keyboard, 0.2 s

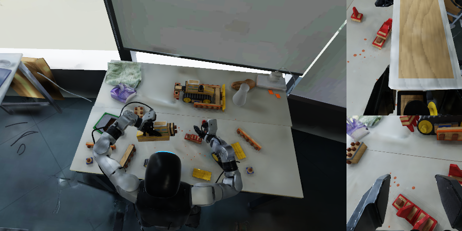R 142 991 519, -42 40 81, 90 32 31, 50. L -63 937 460, 84 51 -17, -3 -26 -96, 31. Camera 1107, 0 86 51, 100 0 0

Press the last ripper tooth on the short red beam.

R> d12 f16 w11 k4 e5 l5 L> x31
